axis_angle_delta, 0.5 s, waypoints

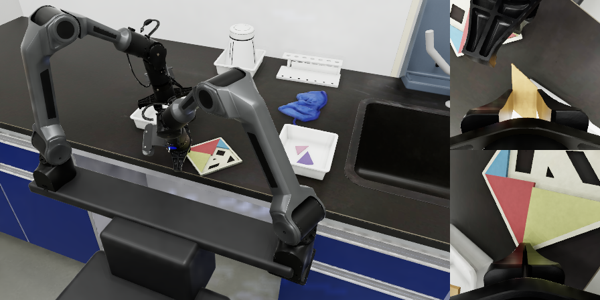R 267 92 21, 56 14 -81, -77 -25 -58, 0. L 320 160 93, 16 -8 -98, -56 81 -16, 28. Camera -515 -365 730, 72 30 -62, 39 -92 0

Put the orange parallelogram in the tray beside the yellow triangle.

right position: -0.1 -0.2 -0.3; rotation: -0.68 0.72 0.11 0.8
left position: 2.9 -9.2 3.0; rotation: 0.10 -0.24 -0.97 33.3; gripper: 2.5
